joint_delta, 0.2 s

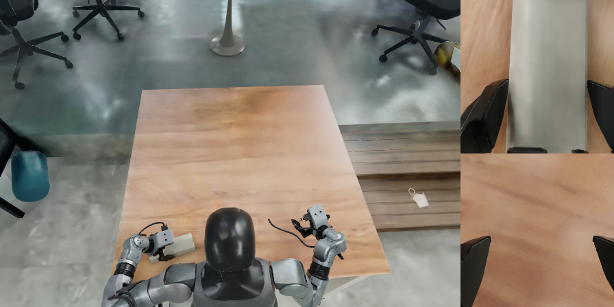R joints -7 -20 -41 -30 -14 51 80, 241 -269 95, 74 34 -58, 40 -92 -2, 82. L joints 18 70 8 -10 -17 3 -62, 161 225 11, 15 -56 -81, -96 -28 1, 67. Camera -144 22 1073, 57 -2 -82, -2 -100 1

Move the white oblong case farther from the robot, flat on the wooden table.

L546539579417453578493460
